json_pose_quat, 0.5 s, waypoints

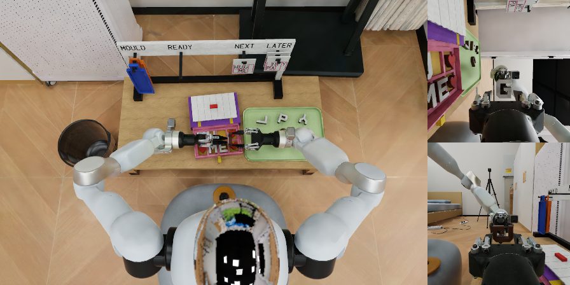R 418 -37 379, 1 100 0, 100 -1 0, 48. L 415 -5 376, -1 -100 0, 0 0 100, 52. Camera 32 32 1584, 29 1 -96, 0 -100 -1
{"right": {"position": [0.418, -0.037, 0.379], "rotation": [0.499, -0.501, -0.499, -0.502], "gripper": 0.048}, "left": {"position": [0.415, -0.005, 0.376], "rotation": [0.706, 0.708, -0.002, -0.002], "gripper": 0.052}}

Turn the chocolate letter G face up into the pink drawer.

{"right": {"position": [0.419, -0.037, 0.379], "gripper": 0.037}, "left": {"position": [0.415, -0.018, 0.377], "rotation": [0.708, 0.706, -0.004, 0.000], "gripper": 0.027}}
